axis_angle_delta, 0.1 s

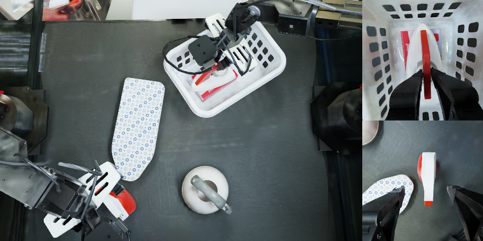R 202 -158 167, 20 18 -96, 66 -75 0, 60. L -125 98 105, 15 -25 -96, -85 -53 1, 10. Camera 146 5 773, -19 0 -98, 1 100 -1

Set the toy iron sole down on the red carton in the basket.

right position: 0.1 -0.1 -0.1; rotation: 0.00 -0.74 -0.68 0.2; gripper: 6.1
left position: 0.0 0.2 -0.5; rotation: 1.00 -0.01 0.07 0.6; gripper: 0.0
